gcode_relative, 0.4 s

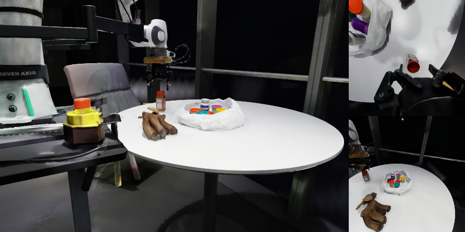R 548 374 112, -1 -1 -100, -86 51 0, 83. Camera 95 -754 296, 42 87 -26, 90 -43 0

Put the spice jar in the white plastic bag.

G91 G1 X-0.3 Y0.1 Z-1.1 A0.2 B0.0 C0.1 S61.6
